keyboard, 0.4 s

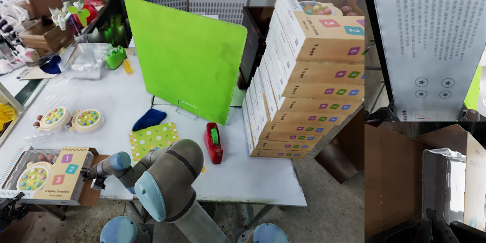R -501 964 423, -77 64 3, -64 -77 3, 0. L -740 956 333, 53 0 85, 0 -100 0, 77. Camera 997, -2 78 63, 100 2 0

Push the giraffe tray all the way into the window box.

R> a4 x1 L> x40
